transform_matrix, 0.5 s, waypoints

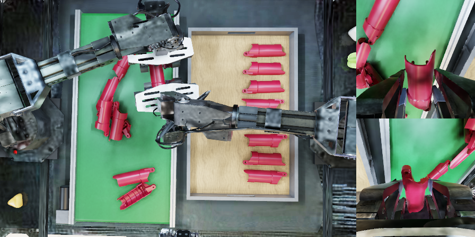R 118 72 134, 36 31 -88, -19 95 26, 40. L 166 78 143, -9 19 -98, 19 -96 -21, 37. Camera 10 -1 885, 3 3 -100, 2 -100 -3
right matrix: -0.916 -0.185 0.355 0.118 -0.070 0.947 0.312 0.072 -0.394 0.261 -0.881 0.134; gripper: 0.040
left matrix: 0.978 0.189 -0.088 0.166 0.203 -0.960 0.195 0.078 -0.048 -0.208 -0.977 0.143; gripper: 0.037

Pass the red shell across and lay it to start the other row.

right matrix: -0.920 -0.183 0.347 0.115 -0.073 0.949 0.308 0.072 -0.386 0.258 -0.886 0.130; gripper: 0.000
left matrix: 0.977 0.187 -0.097 0.167 0.203 -0.961 0.189 0.077 -0.058 -0.205 -0.977 0.144; gripper: 0.064
